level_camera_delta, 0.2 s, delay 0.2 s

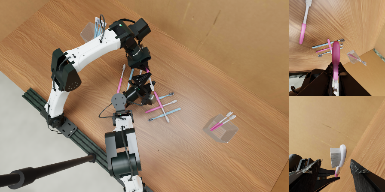R 35 755 278, 76 -5 65, 33 89 -31, 54. L 19 779 336, 48 80 -35, 87 -38 32, 12. Camera 946, 1 97 26, 100 -1 0

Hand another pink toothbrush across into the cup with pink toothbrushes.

R502500500500500500496 L501496501501500499488
